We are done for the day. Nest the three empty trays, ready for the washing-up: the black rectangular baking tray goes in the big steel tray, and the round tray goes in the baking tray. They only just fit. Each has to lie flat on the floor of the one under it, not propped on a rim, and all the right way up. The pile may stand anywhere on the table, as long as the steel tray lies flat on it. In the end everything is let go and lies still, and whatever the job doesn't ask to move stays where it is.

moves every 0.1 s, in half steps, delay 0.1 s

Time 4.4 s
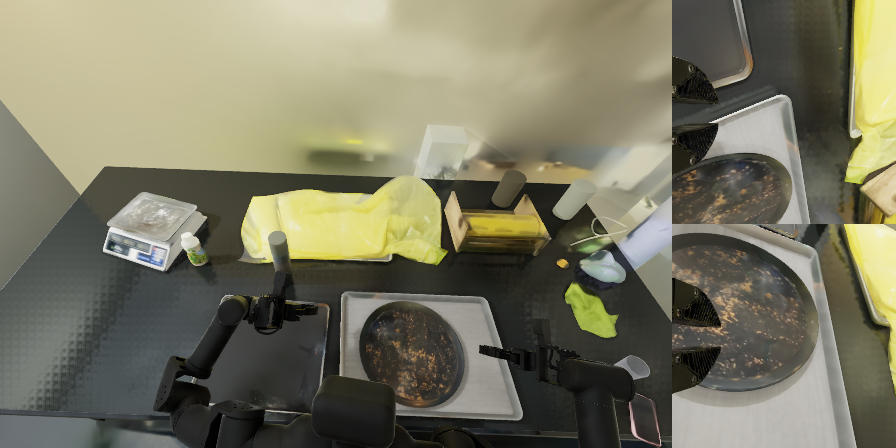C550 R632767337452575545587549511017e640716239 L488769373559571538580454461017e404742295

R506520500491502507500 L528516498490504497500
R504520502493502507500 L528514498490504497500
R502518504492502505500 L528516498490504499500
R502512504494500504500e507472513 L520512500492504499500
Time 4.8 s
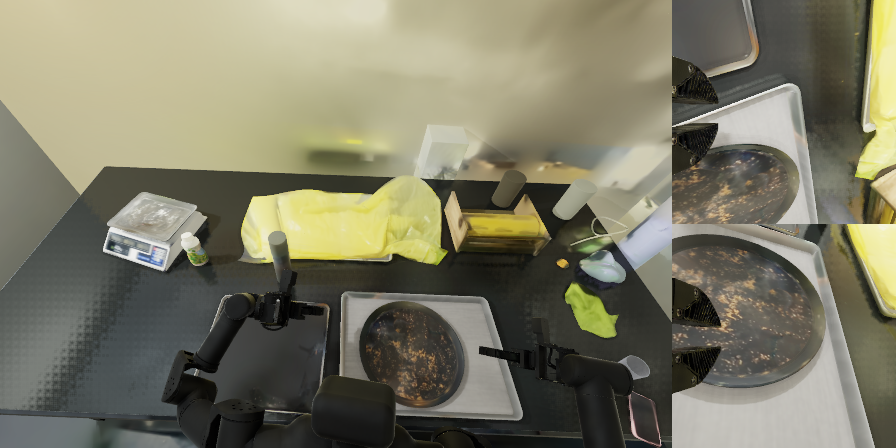C550 R633771337449576542585553507017e641711242 L493772373562572531578450463017e408743299

R504512504494500504500e507470513 L522512498492504499500
R504518498492502505500 L524514498490504497500
R502520498492502505500 L528516494488504497500
R502520498493500507500 L526516496488504497500
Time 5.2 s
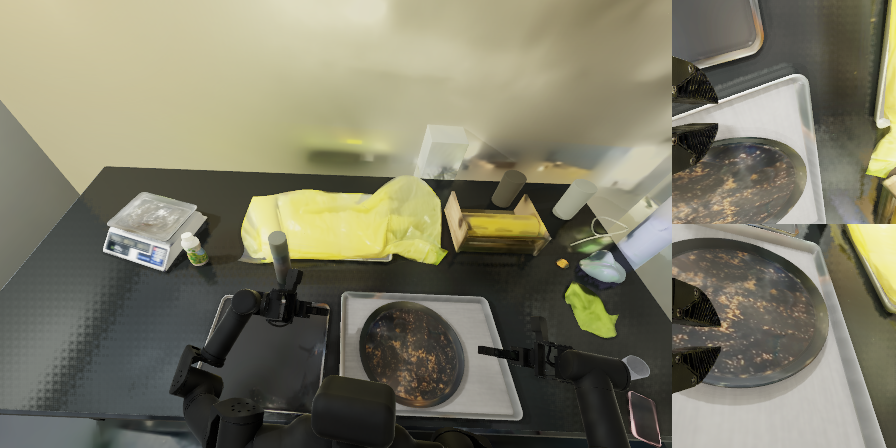C550 R633773338447575539583556504017e643706245 L498775373563573525576446464017e411743303

R502520498491500507500 L528516496490504497500
R504520498490502505500 L526516496490504499500e512492519
R504516498492500503500 L522512496492504499500e507490517
R504518498492500505500 L518512499492504499500
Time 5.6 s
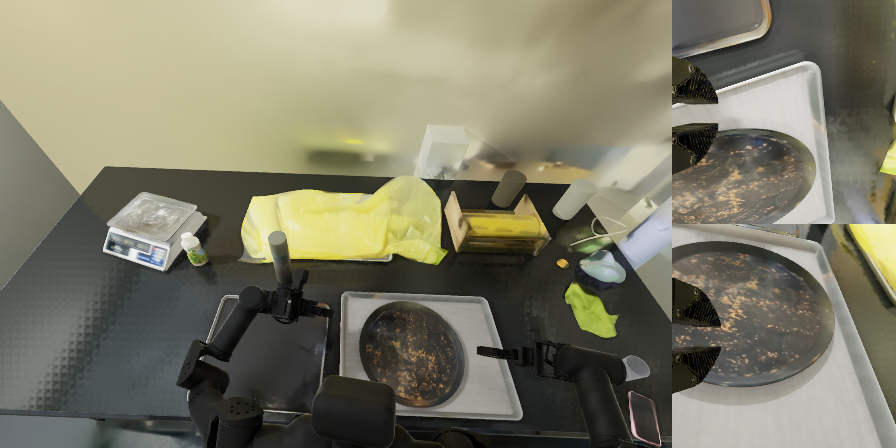C550 R633776339444575536580560501017e643702250 L503778372565574517574442466017e415743307

R504518498493502507500 L522516496490504499500
R506522494492502505500 L528516494490504497500
R504522494492500505500 L526516494490504497500
R502522496490500505500 L526516494490504497500
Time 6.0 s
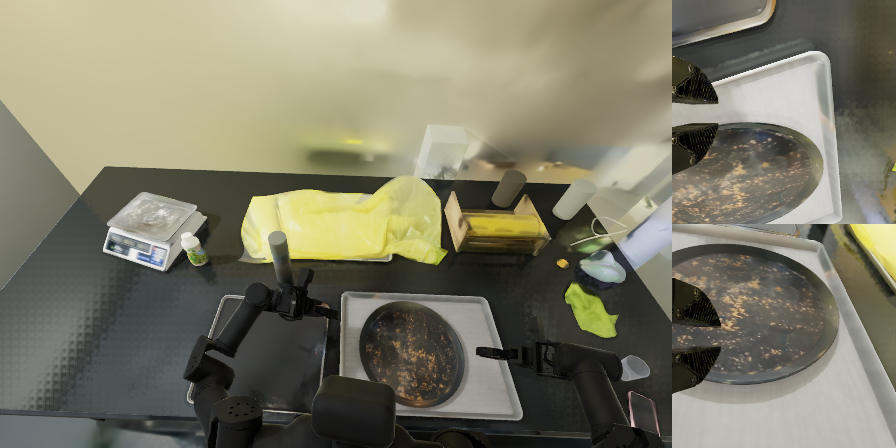C550 R634779339441574533578563498017e643698255 L507781371567574511572439468017e418742310

R506524496490502505500 L526516494488504497500
R506520494492500503500 L522514494490502499500e511490517
R505520492492500503500 L522514496492502499500e509488515
R502518496492502505500 L522516494492504499500
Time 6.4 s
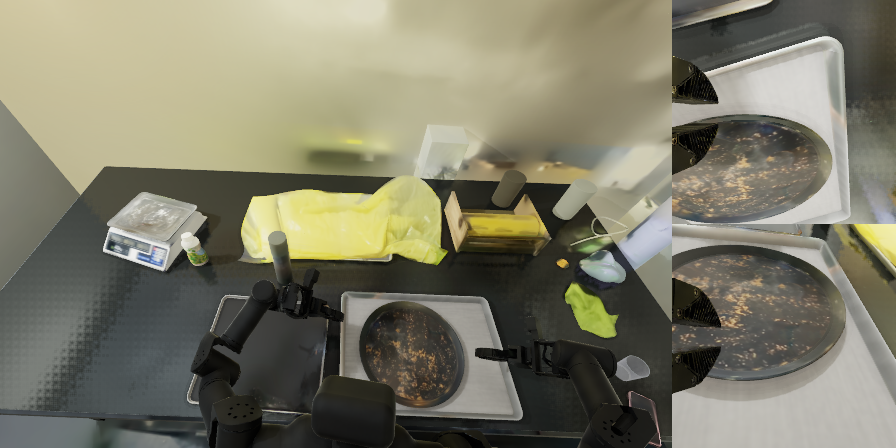C550 R634783339438573530575566495017e643693262 L513784370569573503570435472017e423741314

R503522492490502505500 L521518492490504499500
R503524492490500505500 L523518492490504499500
R506524494492500505500 L524516494490504497500
R505522492492500505500 L524516494490504499500
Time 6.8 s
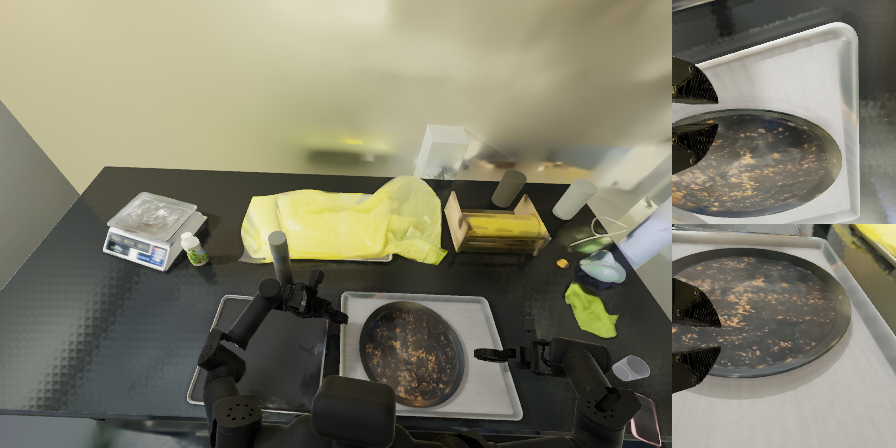C550 R634786339435571527572569492017e642692268 L517787369570572497569432474017e426741316

R503514492494500502500 L512510497
R502508496 L504502498e496492504
Le492492503
hold
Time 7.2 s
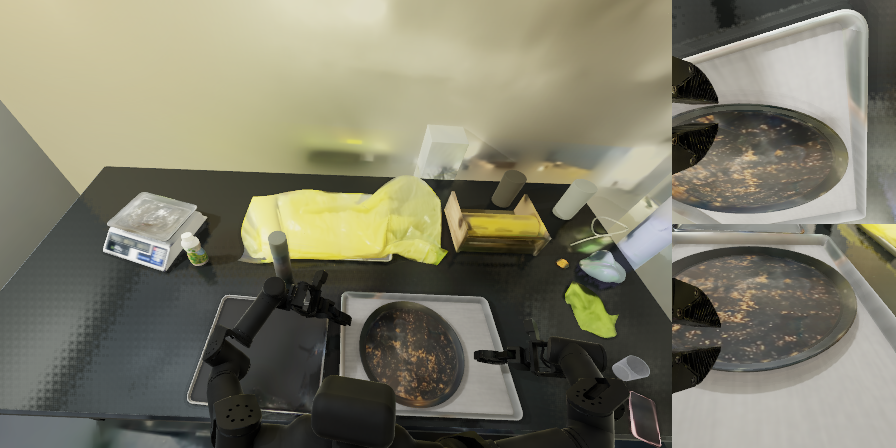C550 R635788338434571525571569490017e641692272 L519788369570572494568431475017e429740318

hold
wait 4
R504498500e502500496
R512496495500502498500e501498492
R521490490500506498500e505494486
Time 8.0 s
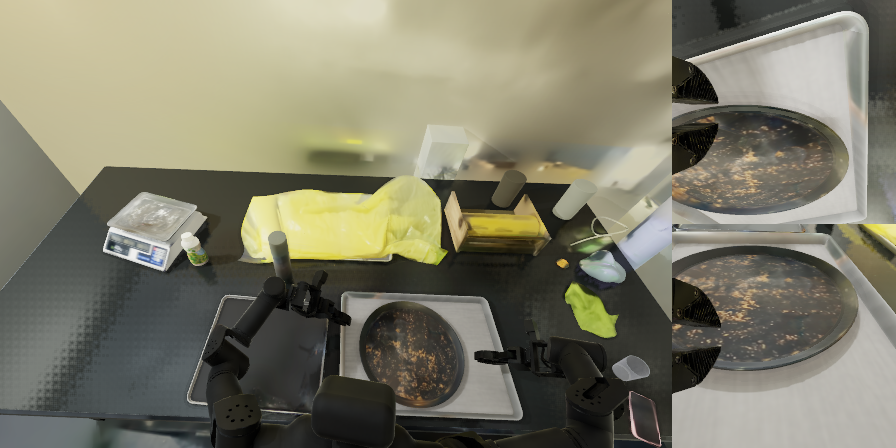C550 R635788337434571524571569489017e641692272 L519788368570572494568431475017e428739318

R533488483500506496500e504494480
R542486479502506496500e506496473
R548482474502510496500e508496469
R552486468500512496500e507498465
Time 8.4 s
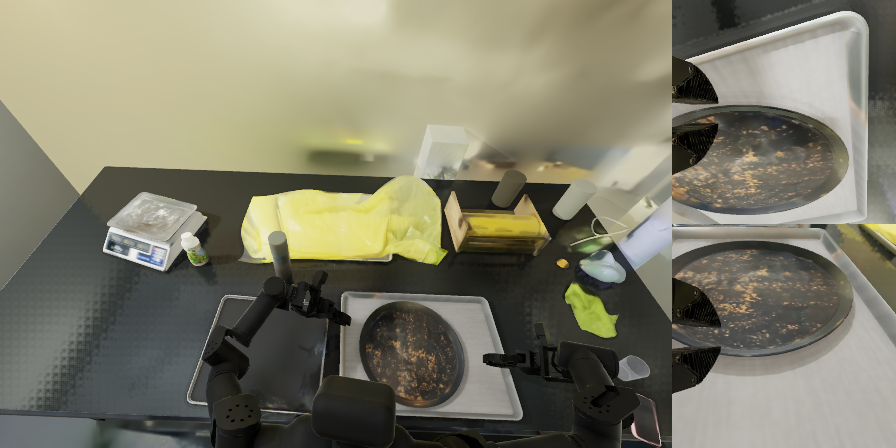C550 R642786333437573527573567486017e642692268 L519788368570572494568431475017e428739318

R549488466500512498500e507504463
R545490462500512500500e507508461
R541496461500512500500e505514461
R531502463500512502500e505520463
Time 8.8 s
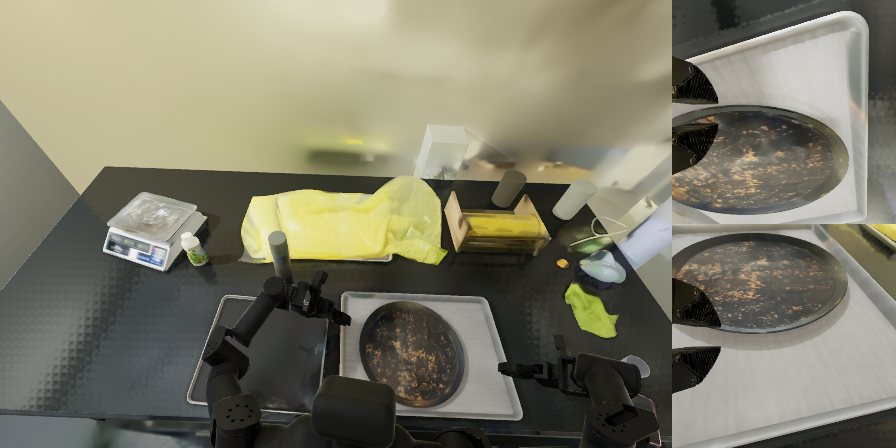C550 R652784325441575531573566480017e643693261 L519788368570572494568431475017e428739318

R519510466500510506500e503526468
R510516471501510508500e502532474
R500522478499508508500e500536478
R489526487499506508500e499540486
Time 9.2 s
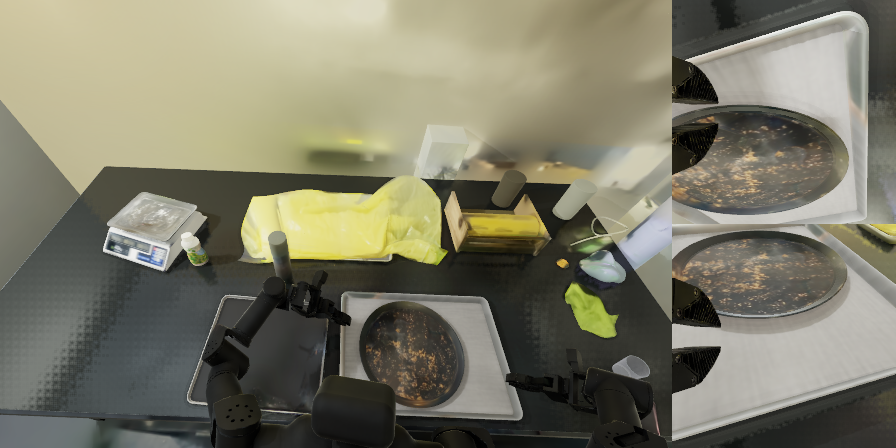C550 R656787318441573534569568474017e643698255 L519788368570572494568431475017e428739318

R478526500501502510500e498540496
R472528506499498510500e495542508
R458524527501498514500e494534525
R460522531501494510500e494532531
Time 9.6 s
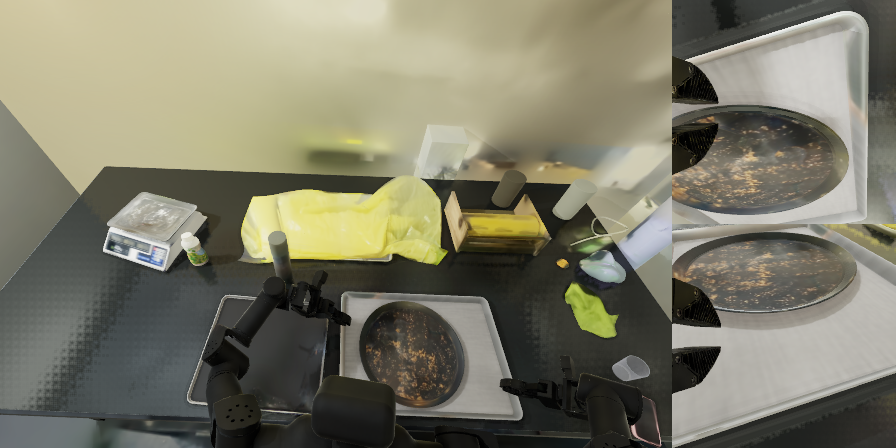C550 R652793316436570533564572472017e643707254 L519788368570572494568431475017e428739318

R457520538501492508500e493534533
R457512544498490506500e491528537
R458506548498490504500e491522541
R460500551502490504500e491516541
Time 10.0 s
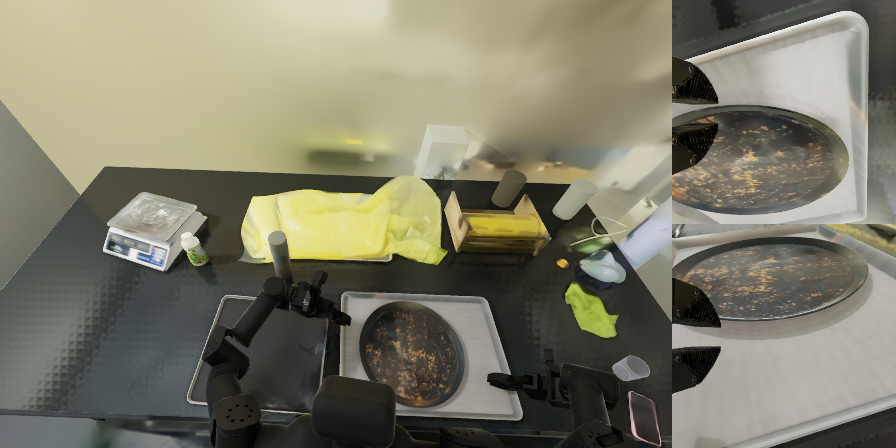C550 R644797322431567528562574474017e641713261 L519788368570572494568431475017e428739318

R468496547502488500500e491510539
R471492544500488498500e491506539
R473488544500490500500e491504537
R479488538500492500500e491500533
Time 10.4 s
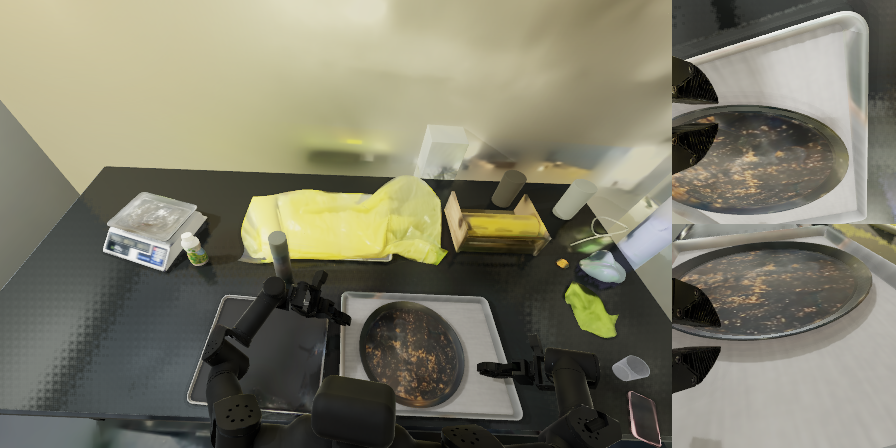C550 R638797331429567522563574479017e639715268 L519788368570572494568431475017e428739318

R484490531500494498500e494498525
R490492523502496498500e495496516
R491494515e499498508
R496498506e498500504
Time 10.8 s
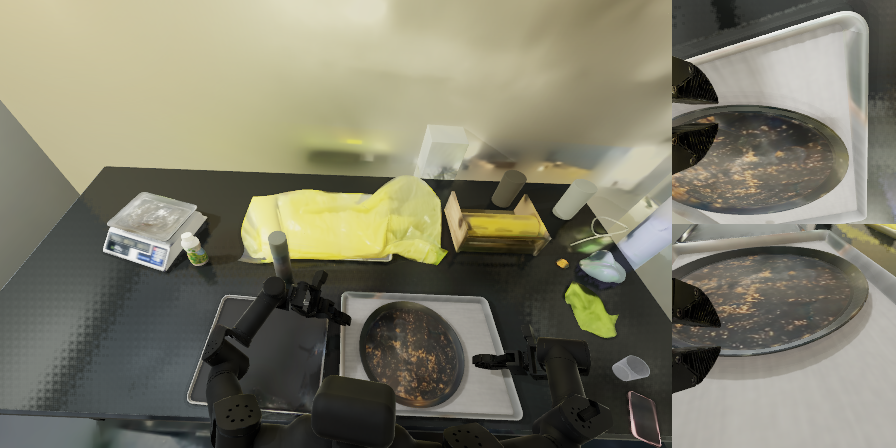C550 R635795336429567520565574481017e638715273 L519788368570572494568431475017e428739318

R498498504
R498498504
R496498504
R496498504
